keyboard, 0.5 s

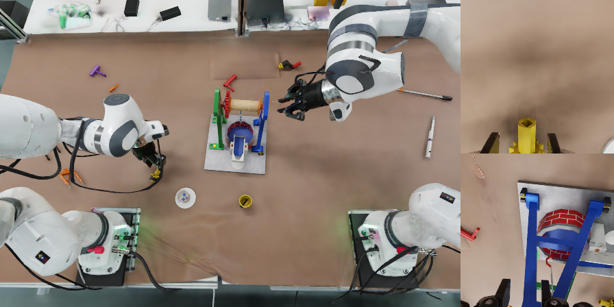R 159 690 410, -59 78 21, -9 20 -98, 30. L -326 880 251, 3 96 -28, 94 -12 -32, 44. Camera 930, -3 94 33, 100 3 0

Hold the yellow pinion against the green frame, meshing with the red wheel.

L> f13 s4 x1
